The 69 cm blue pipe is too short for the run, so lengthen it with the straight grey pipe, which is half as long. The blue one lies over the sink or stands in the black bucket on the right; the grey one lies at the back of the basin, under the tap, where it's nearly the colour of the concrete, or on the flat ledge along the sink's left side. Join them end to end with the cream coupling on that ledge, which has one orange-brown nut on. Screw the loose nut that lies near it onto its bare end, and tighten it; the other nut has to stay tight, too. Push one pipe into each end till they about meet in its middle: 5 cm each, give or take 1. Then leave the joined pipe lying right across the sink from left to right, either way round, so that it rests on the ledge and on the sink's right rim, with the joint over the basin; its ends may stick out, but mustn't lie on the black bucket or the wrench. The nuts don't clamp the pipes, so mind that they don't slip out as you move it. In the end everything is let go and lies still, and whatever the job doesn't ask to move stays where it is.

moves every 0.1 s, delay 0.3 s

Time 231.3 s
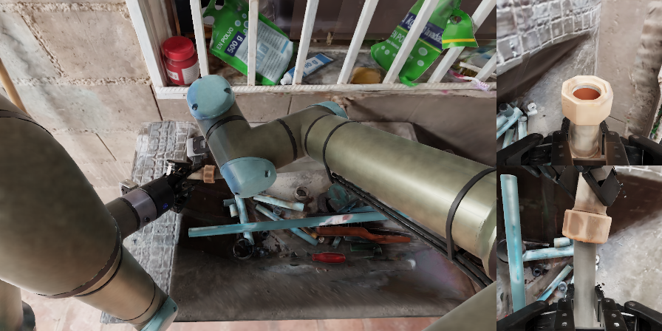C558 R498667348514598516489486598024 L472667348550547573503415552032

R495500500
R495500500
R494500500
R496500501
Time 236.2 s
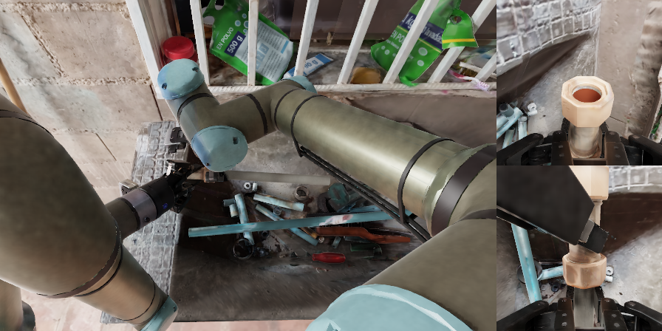C558 R487667346517599502504497600024 L472667348550547573503415552032

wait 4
R500499500500500500537
R500499500500500500537
R500499500500500500537
R500500500500500500526
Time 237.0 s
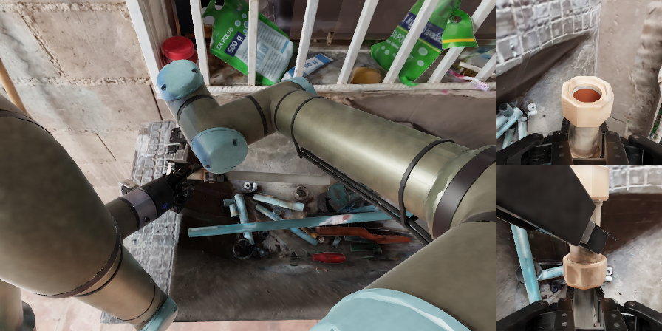C558 R487666346517599503504497600024 L472667348550547573503415552032

R500500500500500500513
hold
hold
hold
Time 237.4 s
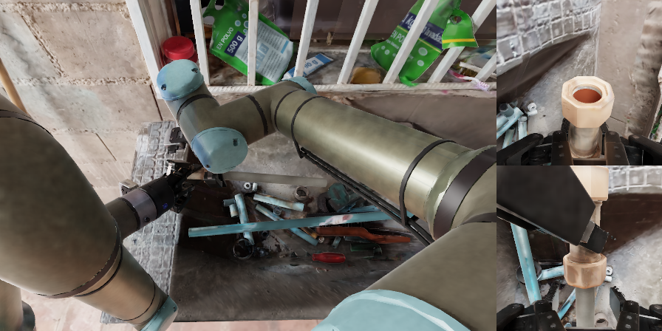C558 R487666346517599503504497600060 L472667348550547573503415552032

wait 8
R507498501
R528491503498499502500
R557482504497497504500
R581475500496495506500
R593473493497494506500
R595475485498494507500
R588480478499494507500
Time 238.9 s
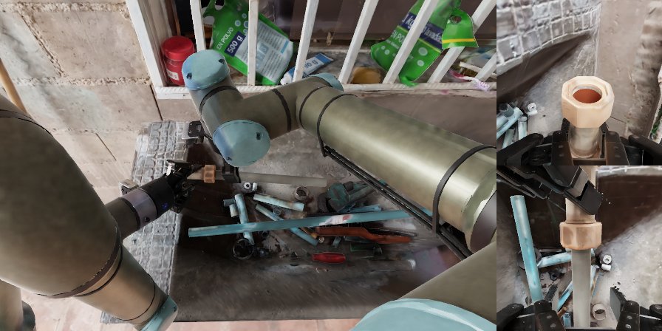C558 R500662347513599501502499600060 L472667348550547573503415552032

R575486475500494507500
R556491476500495505500
R535496483501497503500
R515499492
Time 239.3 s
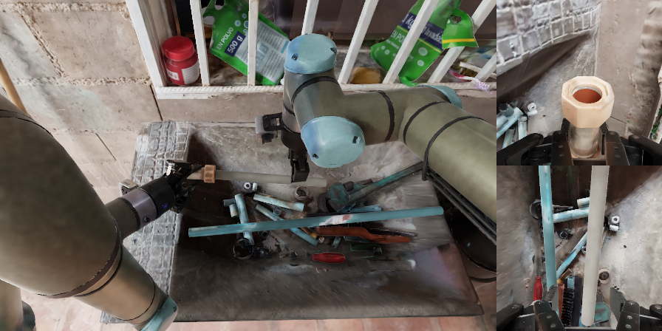C558 R533653341505600499494501600060 L472667348550547573503415552032

R503501498
hold
hold
hold
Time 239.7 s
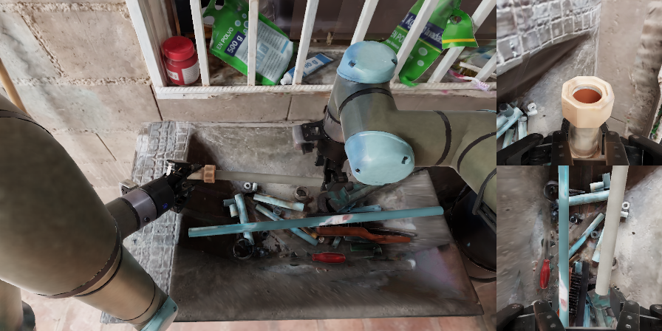C558 R545651336501600501491500600060 L472667348550547573503415552032

hold
L502502499496507501490
L504503498492514501490
L504501497490520501490
L504501497490520501490
L503501497491520502490
L504501497491519502490
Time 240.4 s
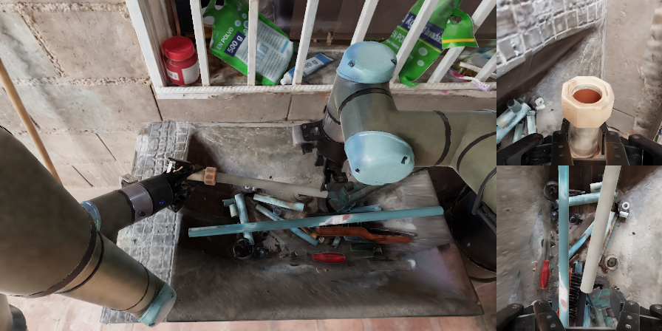C558 R545651336501600500491500600060 L472668347557552564510418557032

L503501497491519503490
L503501497491519504490
R501504499 L503501497492520505490
R501507498 L503501497492520505490
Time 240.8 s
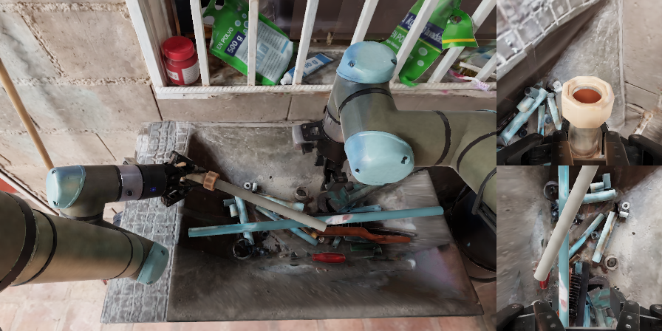C558 R545651336501600500491500600060 L474669345569560541527427562032

R502510497 L502501497492520505490
R502509497 L502501496492520506490
R502510497 L502501496493520506490
R502510498 L502501496494520507490
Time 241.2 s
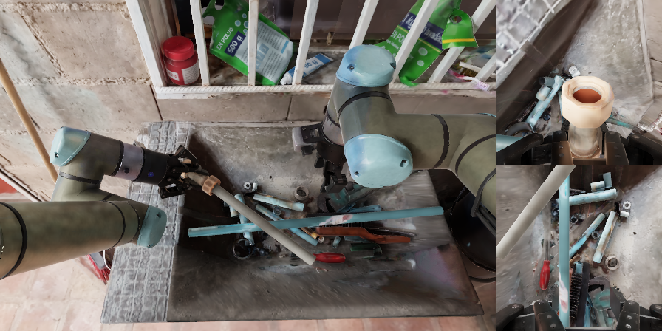C558 R545653335501600500491500600060 L475670344572568515547436560032

R502510498 L502501496494520507490
R502510497 L502501496495520508490
R502510497 L501501497495520508490
R502510497 L501503496495520509490
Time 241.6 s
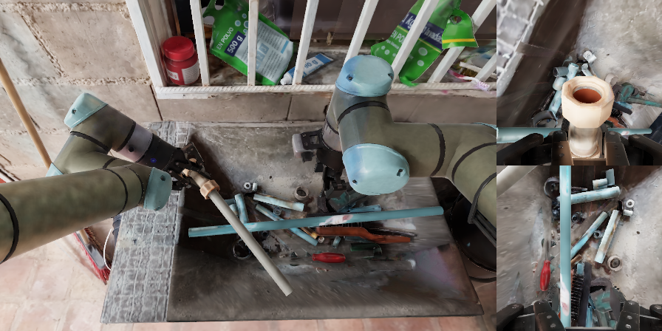C558 R546657335501600500491500600060 L475671342567574491567446552032

R502509498 L501503496496520509490
R501509498 L501503495497520509490
R501510498 L500502496497520510490
R502510497 L500502496497520510490
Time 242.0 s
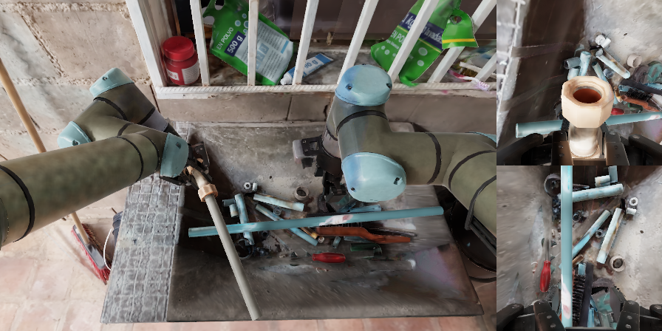C558 R546660333501600500491500600060 L476672341553579470583457536032

R502510497 L500502496498520510490
R502510497 L500503495499520510490
R502510498 L501503496500520510490
R502510497 L500503496500520510490
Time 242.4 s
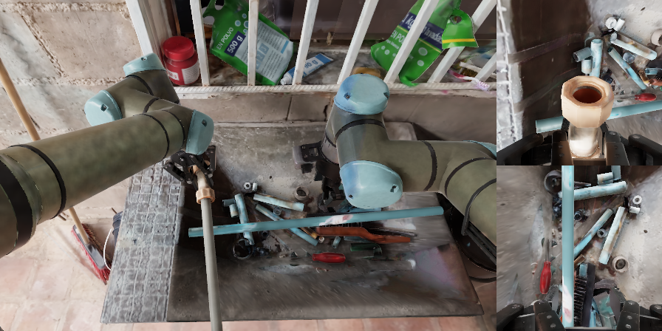C558 R547664333501600500491500600060 L476673339534583456594469514032

R502509498 L500502496501520510490
R502510497 L500502496501520510490
R502510498 L501502496502520510490
R502510497 L500503496502520510490
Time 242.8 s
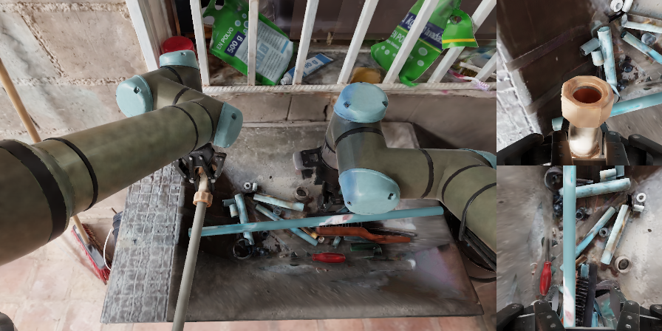C558 R547667332501600500491500600060 L476674338511586450598482490032

R501510497 L500502496503520510490
R502510497 L500502496504520509490
R502510498 L501502496505520509490
R502509498 L500502495505520509490
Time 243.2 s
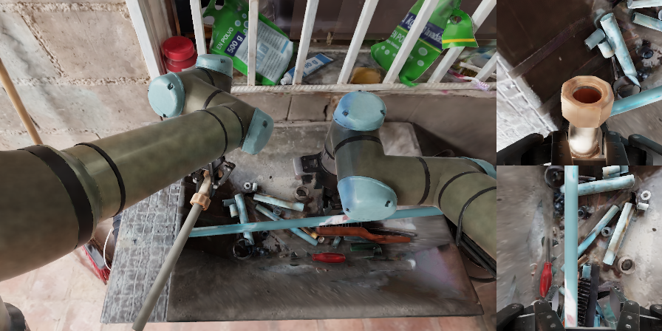C558 R548671331501600500491500600060 L476675336487587452594495465032

R502509497 L500501496505520508490
R502510497 L500501495506520508490
R502510497 L500500496507520507490
R501510498 L500500495507520507490
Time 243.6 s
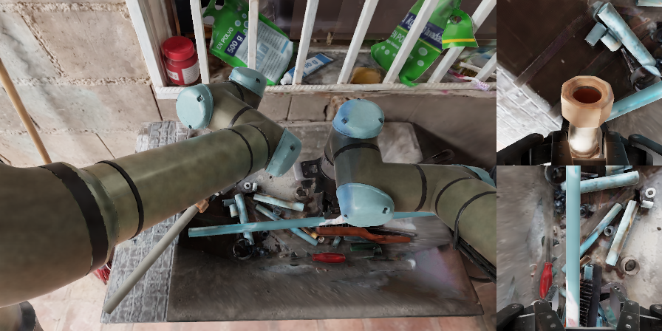C558 R548674330501600500491500600060 L476676335466587463582508443032

R502510498 L499499496507520507490
R502510498 L499499495508520506490
R502506498 L499499497505513504490
R501505498 L499499497505512503490
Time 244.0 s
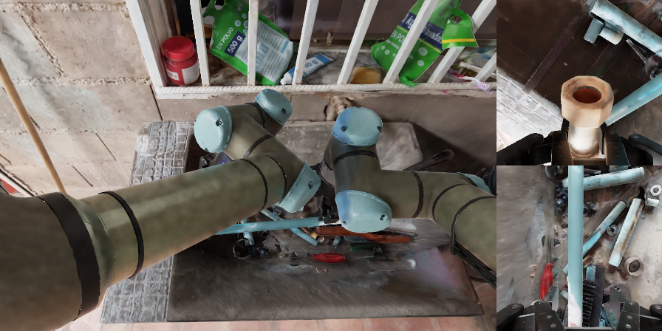C558 R549678329501600500491500600060 L476677333451585481563520425032

R501505498 L500499497505512503490
R501507498 L499499496506514503490
R501506499 L500498497505512503490
R501506499 L499499497505511502490
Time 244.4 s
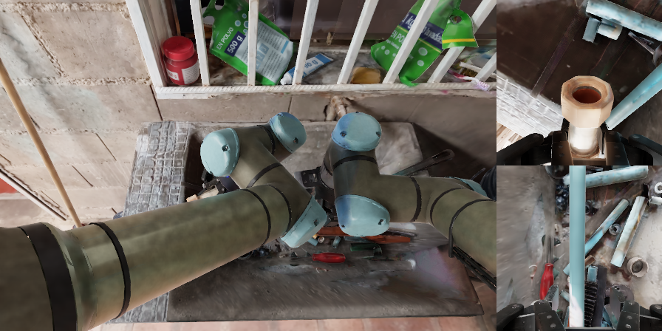C558 R549681328501600500491500600060 L476677332444583497547529417032

R501505499 L500499497505511502490
R501504499 L499499497504509501490
R501504499 L500498498504508502490
R501504499 L500499498504508501490
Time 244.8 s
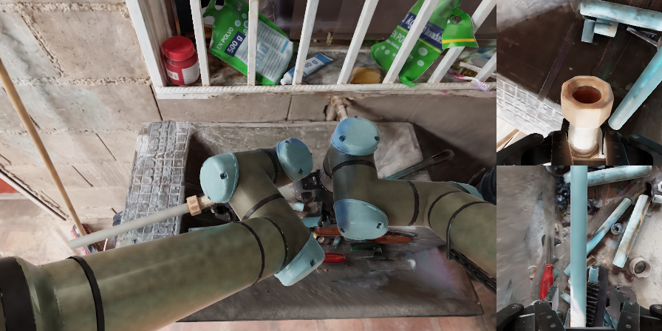C558 R549683328501600500491500600060 L476677331442581512533536413032

R501504499 L500499498504508501490
R501503499 L500499498503507501490
R501503499 L500498498503506501490
R501503499 L500499498503505501490
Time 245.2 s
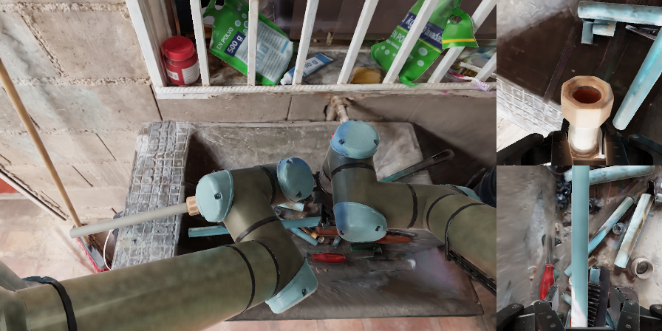C558 R549684327501600500491500600060 L476676330443579522523541412032

R501502500 L500499498502504500490
R501502500 L500499499502504500490
R501502500 L500499499502505500490
R501502499 L500499498503506501490
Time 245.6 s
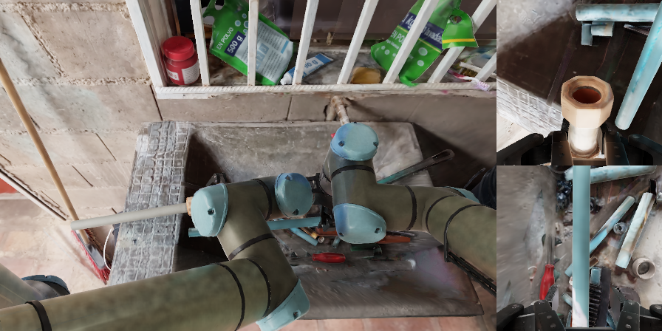C558 R550685327501600500491500600060 L476676329444577529516545412032

R501502499 L500499498503506501490
R501503499 L500499498503505500490
R501503500 L500499499502505500490
R501503499 L500499498502505500490
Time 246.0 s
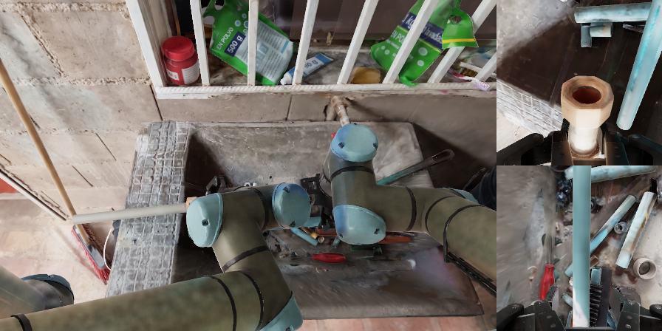C558 R550686327501600500491500600060 L476676329446576535511547413032

R501502499 L500499499502505501490
L500499499502503500490
hold
hold
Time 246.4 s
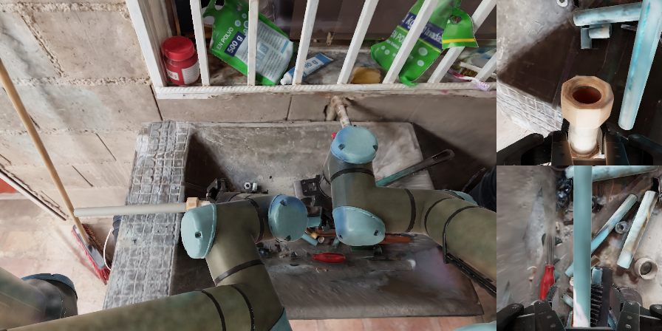C558 R550687326501600500491500600060 L476676328448575540505550413032

hold
hold
R500504500
R500508500
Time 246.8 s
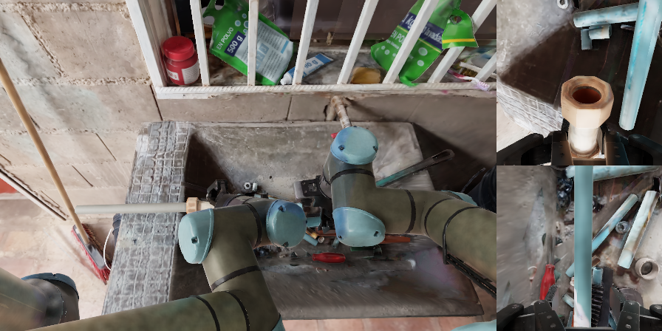C558 R550687326501600500491500600060 L476676328449575542503551414032

R500509500
R500508500500500500493
R500507500500500500493
R500507500500500500493
R500506500
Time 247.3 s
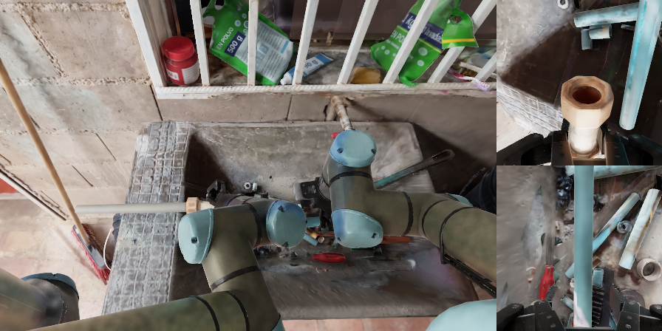C558 R550690326501600500491500600060 L476676328449575542503551414032

R501506500
R501506500
R500505500
R500504500
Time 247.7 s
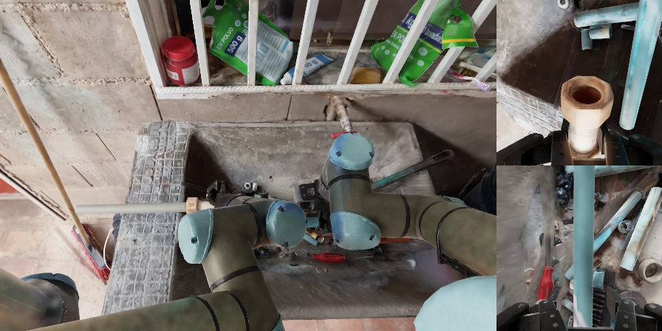C558 R550692326501600500491500600053 L476676328449575542503551414032

R500504500
R500504500
R500503500
R500502500500500500491
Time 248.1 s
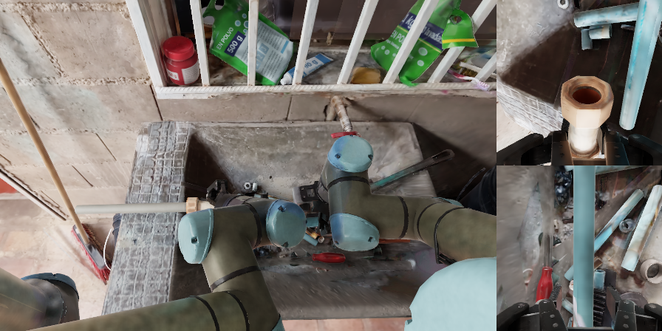C558 R550694326501600500491500600053 L476676328449575542503551414032

R500503500500500500491
R500503500500500500492
R500503500
R500502500
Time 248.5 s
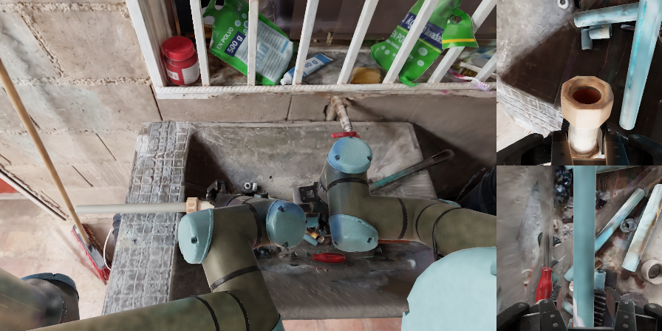C558 R550695326501600500491500600049 L476676328449575542503551414032

R500503500
R500503500
R500503500
R500503500
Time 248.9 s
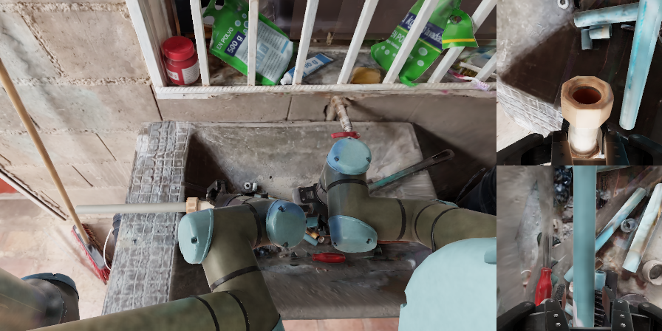C558 R550696326501600500491500600044 L476676328449575542503551414032

R500503500
hold
hold
hold
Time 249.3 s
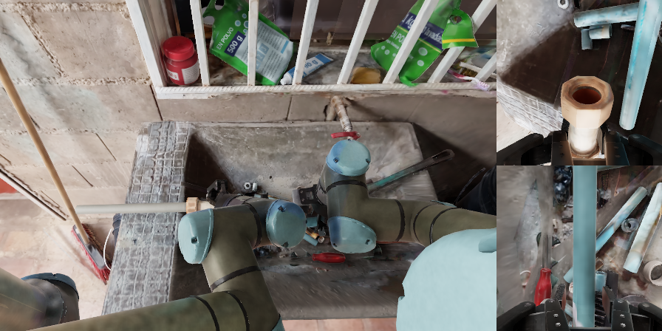C558 R550697326501600500491500600044 L476676328449575542503551414032

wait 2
R500500500500500500460
R500500500500500500460
R500500500500500500460
R500500500500500500475
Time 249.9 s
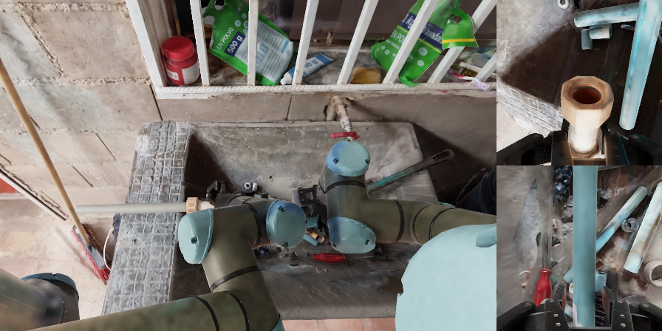C558 R550697326501600500491500600044 L476676328449575542503551414032

R500500500500500500475
R500500500500500500475
hold
hold
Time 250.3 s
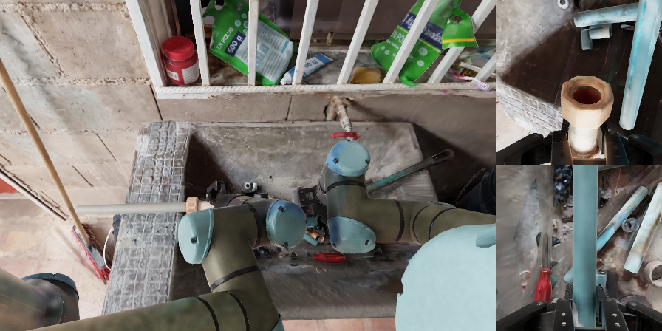C558 R550697326501600500491500600026 L476676328449575542503551414032

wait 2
R500494500
R500489500
R503487502
R506490503501499500490
R510493505502499500490
R511495505503499501490
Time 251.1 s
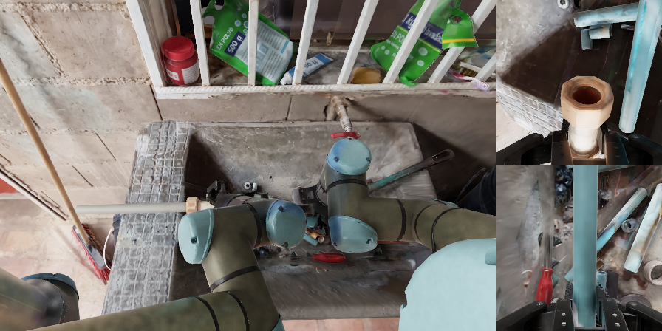C558 R550695326501600500491500600026 L476676328449575542503551414032

R513497505503499501490
R513497505503498501490
R513497506503498500490
R513497506503499500490
